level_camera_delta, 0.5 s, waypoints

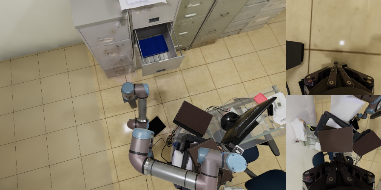R 504 971 -182, 33 93 -15, -26 25 93, 1. L 1 2287 -6, 3 99 -12, -29 12 95, 0. Camera 2306, 0 97 24, 100 0 0

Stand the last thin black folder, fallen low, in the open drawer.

R500500500500500500499 L529493546500500500501
